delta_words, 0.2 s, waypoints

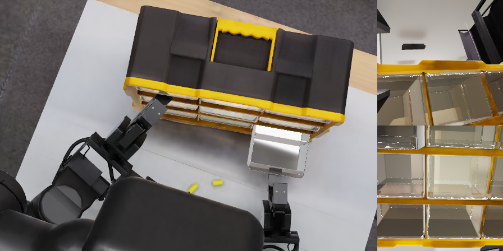R 181 1098 91, 2 -34 94, -7 -94 -34, 105. L -47 946 199, 69 -38 62, 8 89 45, 66. Camera 1248, 0 99 16, 100 0 0

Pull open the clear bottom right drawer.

R left 3 down 4 near 10 tipaway 0 close 1 L left 1 up 9 near 3 tipaway 0 close 1
